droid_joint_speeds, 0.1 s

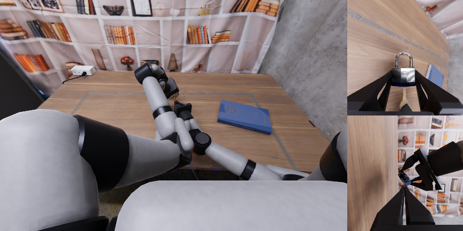R joints -6 23 -51 -107 -74 32 0, 561 45 105, 94 35 -5, 5 0 100, 1. L joints -10 -36 18 -104 -7 88 -5, 634 63 106, 55 -41 -73, 14 -82 56, 50. Torso joints 680. Base. Camera 62 58 541, 69 0 -72, 0 -100 0

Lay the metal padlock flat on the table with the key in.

[0.01, -0.06, 0.13, 0.02, -0.02, -0.15, 0.00, 1.00, 0.00, 0.00, 0.00, 0.00, 0.00, 0.00, 0.00, 0.90, 0.000, 0.000, 0.000, 0.00]
